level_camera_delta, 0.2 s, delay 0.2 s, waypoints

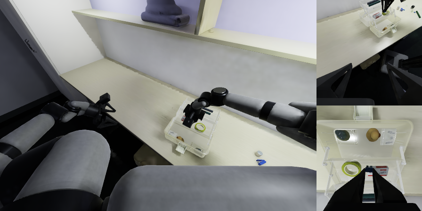R 189 555 425, -1 100 1, -84 -2 54, 18. L -231 483 401, 71 67 21, 32 -4 -95, 90. Base. Camera 682, 0 71 71, 100 0 0

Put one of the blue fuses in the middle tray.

R502517497499499498488 L501500500500501500500 B500500500
